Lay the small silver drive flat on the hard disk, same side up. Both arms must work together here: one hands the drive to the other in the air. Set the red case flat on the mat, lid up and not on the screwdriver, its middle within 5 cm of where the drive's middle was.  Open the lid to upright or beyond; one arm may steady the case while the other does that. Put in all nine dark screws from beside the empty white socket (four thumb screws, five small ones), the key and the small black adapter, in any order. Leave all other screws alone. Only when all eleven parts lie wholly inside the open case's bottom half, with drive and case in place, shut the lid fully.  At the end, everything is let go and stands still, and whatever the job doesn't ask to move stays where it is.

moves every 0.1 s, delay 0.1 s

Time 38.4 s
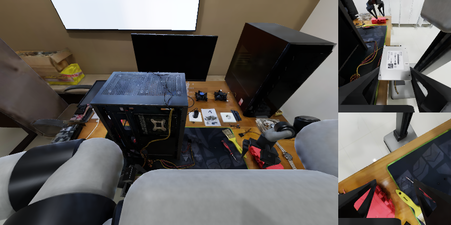C546 R602645304479591464415501552089e627552256 L482644282591542498498500400070e412552251

L436497505497475505490
L436496505497474505490
L437496505498474505490
L436496505498474505490
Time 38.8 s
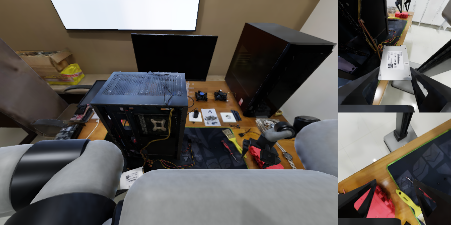C546 R602645304479591464415501552089e627552256 L457642285583548529534497406070e412542253

L436495506498474504490
L436495506498474504490
L440497511498474504490
L445498515498474504490
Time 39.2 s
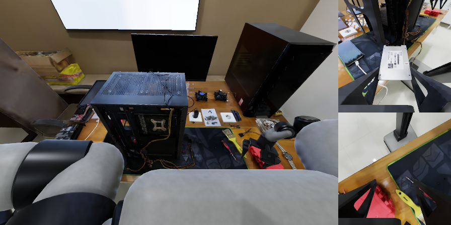C546 R602645304479591464415501552089e627552256 L431640289563553557568498426070e412538254

L456501529500474502490
L463505538500473501490
L478508552502475500490
L492509562504477499490
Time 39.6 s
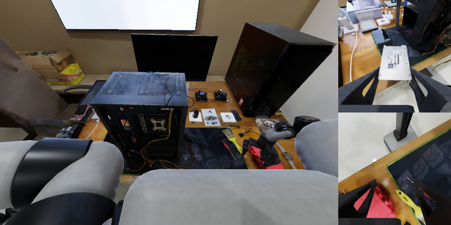C546 R602645304479591464415501552089e627552256 L412642301535557575591500458070e412538254

L497510564505479498490
L499510561505480498490
L500509549504483498490
L503507537503487498490
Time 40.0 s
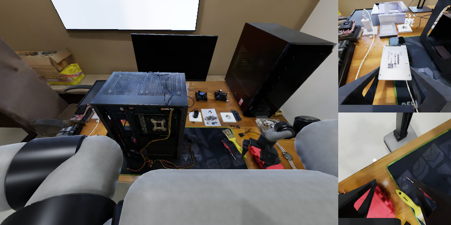C546 R602645304479591464415501552089e627552256 L409645326511552585599501486070e412544252

L502505518501493499490
L502501507
hold
hold
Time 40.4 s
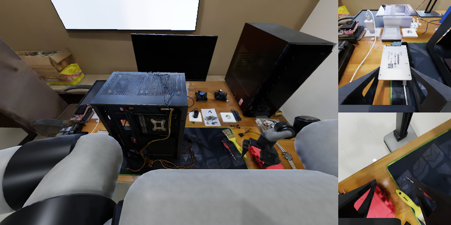C546 R602645304479591464415501552089e627552256 L410647332505550586600499494070e411550252

L499500513
L498500526
L498498545
L498499554
L502500559
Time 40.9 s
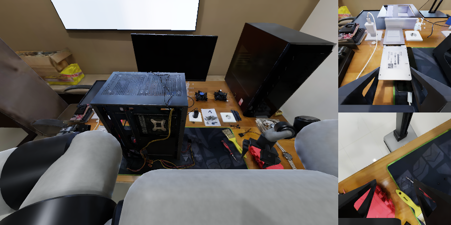C546 R602645304479591464415501552089e627552256 L408647342503551586600500496070e412553252

L503500560
L503500559
L503499560
L505502551
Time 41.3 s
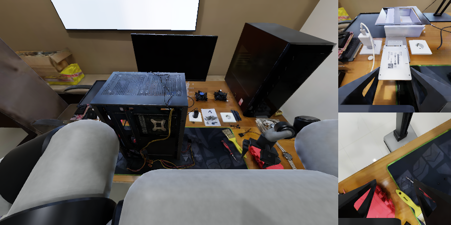C546 R602645304479591464415501552089e627552256 L406647367503551586600501496070e418570259

L507505541
L507515528
L505520521
L506518513
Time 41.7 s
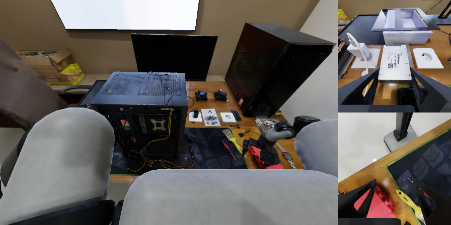C546 R602645304479591464415501552089e627552256 L406651381503551586600501496070e427579270

L507512507
L505504504
L502502502
L502502501
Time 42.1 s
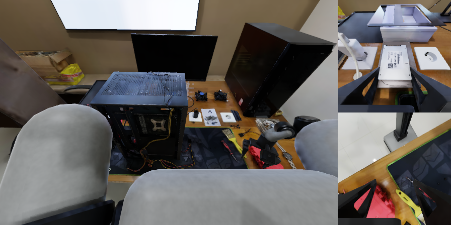C546 R602645304479591464415501552089e627552256 L407655384503550586600500496070e432582274

L502502500
L502502500
L502502500
L502502500
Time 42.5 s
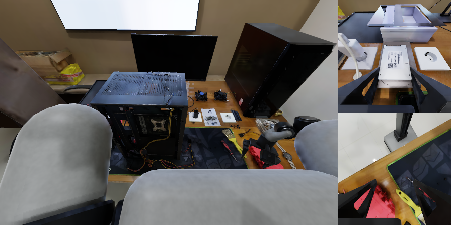C546 R602645304479591464415501552089e627552256 L407655384503550586600500496070e432582275

L502502500
L501502500
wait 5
L500501500500499500522
L501502500500499500522
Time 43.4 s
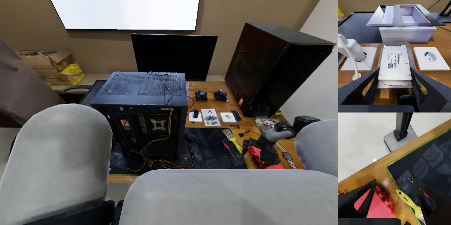C546 R602645304479591464415501552089e627552256 L407655384504550586600500496072e432582275

L500501500500499500515
hold
hold
hold
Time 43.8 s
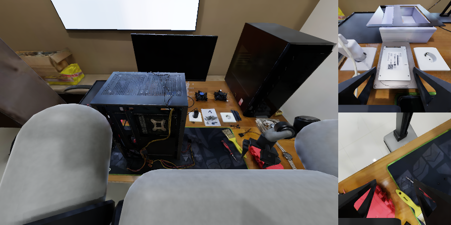C546 R602645304479591464415501552089e627552256 L407655384504550587600500496089e432582275

hold
L500492492
L499483484
L495483462499501501500
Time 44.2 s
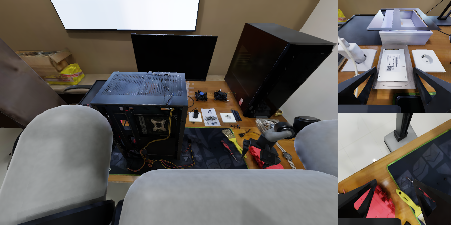C546 R602645304479591464415501552089e627552256 L409651384504548588600499496089e429580271

L492487444498501502500
L497497432496506502500
L502502430494510502500
L504502430494512503500
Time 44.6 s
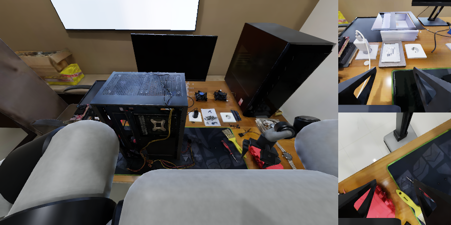C546 R602645304479591464415501552089e627552256 L409645367507548587600499492089e417569257

L506501432495513503500
L507501433495514502500
L508500434496514502500
L509498435496514502500
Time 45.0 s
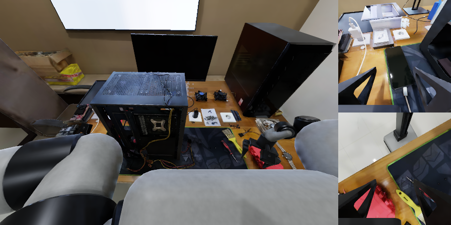C546 R602645304479591464415501552089e627552256 L413644337522554581596501473089e411547253

L510498435496514501500
L511497436496514501500
L511498436496514502500
L511498437496514501500
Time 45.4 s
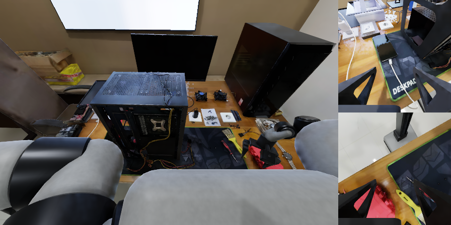C546 R602645304479591464415501552089e627552256 L417643311536558573589501455089e412537254

L509498438496513501500
L505499450497510502500
L503500462498507502500
L501500481499504501500
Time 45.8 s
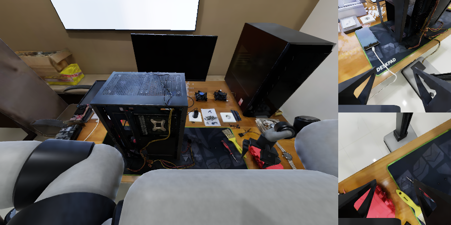C546 R602645304479591464415501552089e627552256 L422642289548561564580500441089e413535255

L498501492
L498501499
L498501499
L499501499
L499501499
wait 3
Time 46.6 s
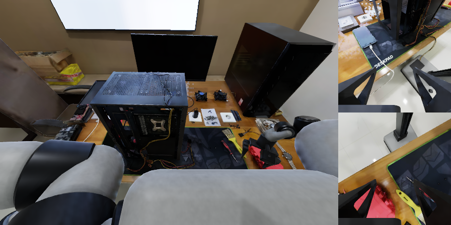C546 R602645304479591464415501552089e627552256 L422642285548561562579500439089e413535255

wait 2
B498497506
B496492511
B494488515
B492485517
B491483518
B491483517
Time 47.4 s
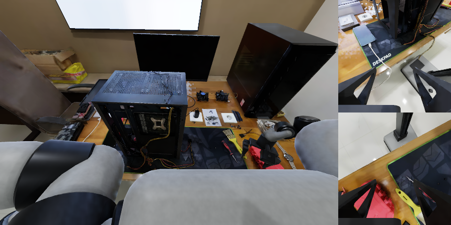C546 R597640308479591464414501551089e623547261 L418637287547562563580500440089e409530257

B491483517
B491483517
B491483518
B491483518
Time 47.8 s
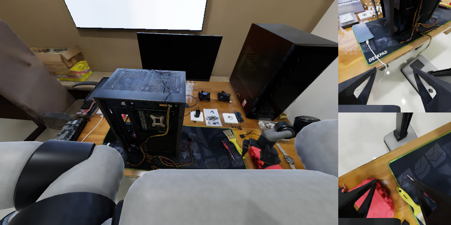C546 R598642305479591464414501551089e623549258 L418638285547562563580500440089e409532254

B491482518
B491482517
B490482517
B490483517
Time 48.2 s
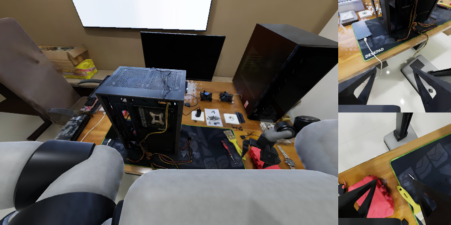C546 R599642306479591464414501551089e625549259 L419639286548562563580500439089e411532256

B490483517
B491483518
B491483518
B491483517
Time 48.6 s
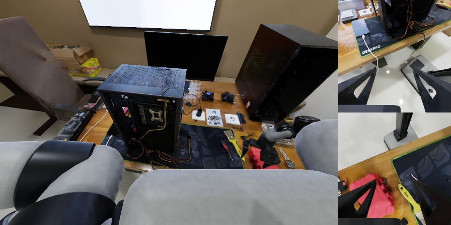C546 R600642306479591464414501551089e625549259 L420638285547562563580500440089e412532254

B491483517
B491483517
B491483517
B490483518
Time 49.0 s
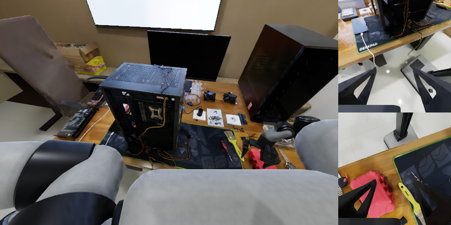C546 R598642304479591464415501552089e623549257 L419639286548562562579500439089e410533256

B490483518
B490482518
B491482518
B491482517
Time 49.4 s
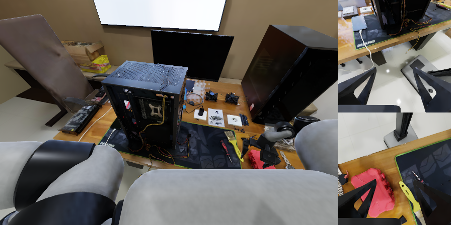C546 R598642304479591464414501551089e623549257 L418639284548562563580500440089e410533254

B491483517
B491483517
B490483517
B490483517
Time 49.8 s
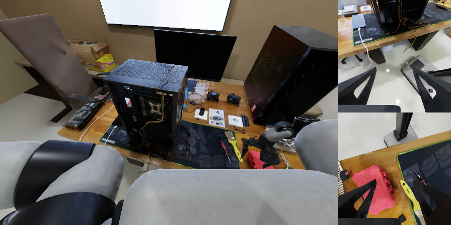C546 R596641304479591464414501552089e621548257 L416638285548562562579500439089e407532255

B490483518
B491483518
B491483518
B491483517
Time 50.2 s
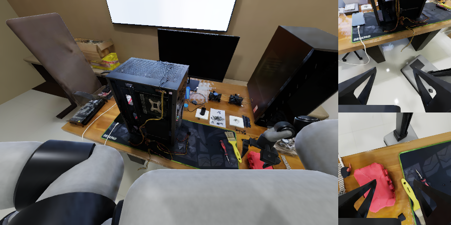C546 R596639306479591464414501551089e621545259 L416635286548562563580500440089e408529255

B490483517
B490483517
B490483517
B491483518
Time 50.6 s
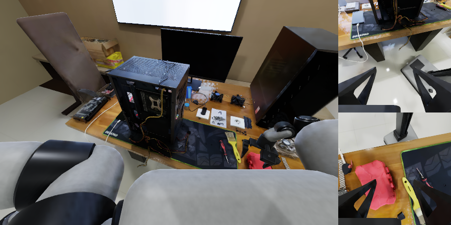C545 R598640304479591464414501551089e623547257 L418637284548562563580500440089e409531254

B491483517
B491483518
B490483517
B490483517
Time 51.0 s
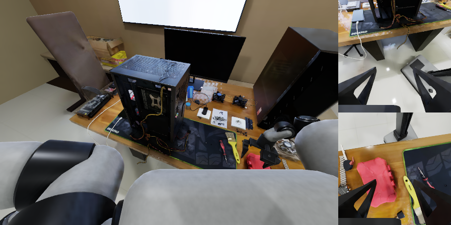C545 R600641307479591464414501552089e625548260 L420637288548562563579500439089e411531257

B490483517
B491483517
B491483518
B491483518
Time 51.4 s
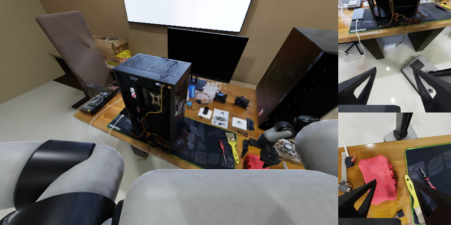C546 R599641307479591464414501552089e624548260 L419638289548562562579500439089e410531258

B490483518
B490483517
B490483517
B490483517
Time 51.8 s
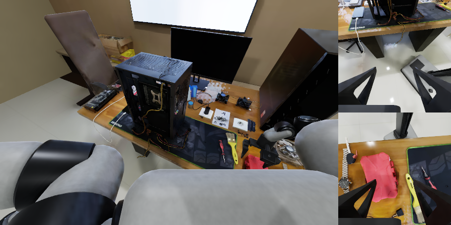C547 R597642304479591464415501552089e622549257 L417639287548562562579500439089e408533256

B491483517
B491483518
B491483518
B491483518
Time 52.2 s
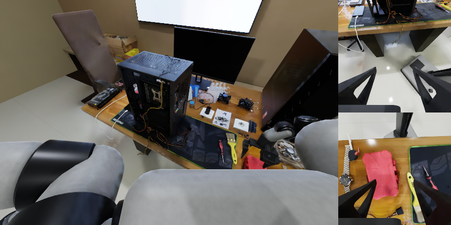C546 R598642304479591464414501551089e624549257 L418639284548562563580500440089e410532253

B490483517
B490483517
B490483517
B490483517
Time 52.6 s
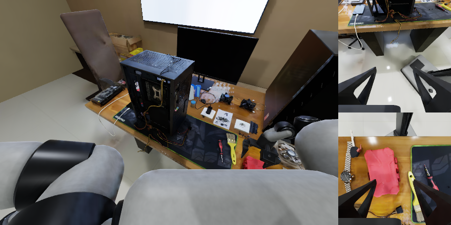C546 R599640306479591464414501551089e625547260 L420637285547562563580500440089e411531255

B491483518
B491483518
B491483518
B491483517
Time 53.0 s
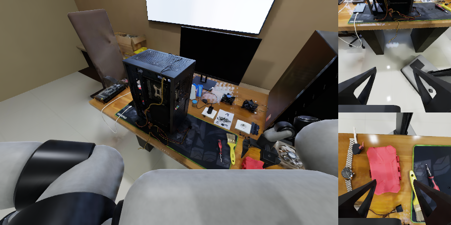C546 R598643305479591464414501551089e624550258 L418639285548562563580500440089e410533254

B491483517
B491483517
B492483517
B492482518
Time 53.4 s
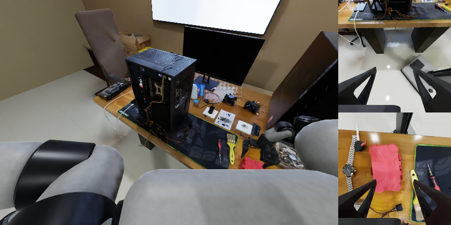C546 R597641304479591464414501552089e622548257 L417638285548562563579500439089e409531255

B492482518
B492482517
B492482517
B492483517
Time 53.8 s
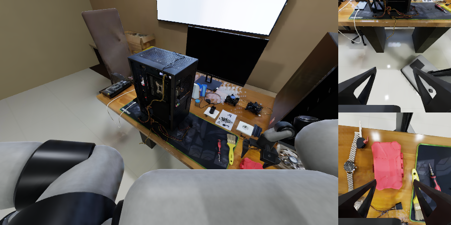C546 R599643304479591464414501551089e625550257 L420640285548562563580500439089e411533254

B491483517
B491483518
B491482518
B492482518
